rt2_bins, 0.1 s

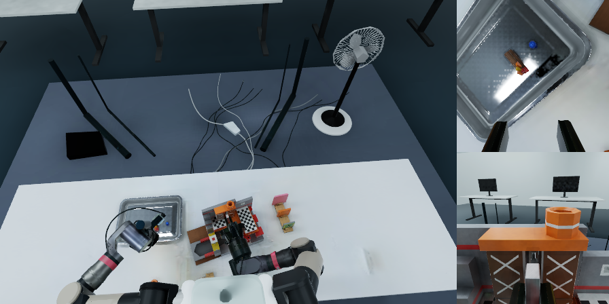R 381 -29 174, 96 27 -2, 27 -96 0, 11. L 346 344 169, 35 0 -94, -66 -71 -25, 46. Camera -96 -14 1426, 57 -3 -82, -8 -100 -2

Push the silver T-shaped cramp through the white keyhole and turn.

0 129 128 128 128 128 128 255 128 128 128 128 128 128 10
